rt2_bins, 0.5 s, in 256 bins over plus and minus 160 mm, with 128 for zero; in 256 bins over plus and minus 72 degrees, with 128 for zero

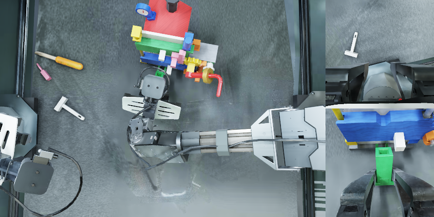R 126 18 43, 75 -16 -64, -20 -98 0, 21. L -42 294 218, 0 -1 -100, -96 28 0, 33. Camera 2 -2 719, 8 1 -100, -1 -100 -1

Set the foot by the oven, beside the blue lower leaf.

0 132 128 129 128 128 128 255 128 128 128 128 128 128 113
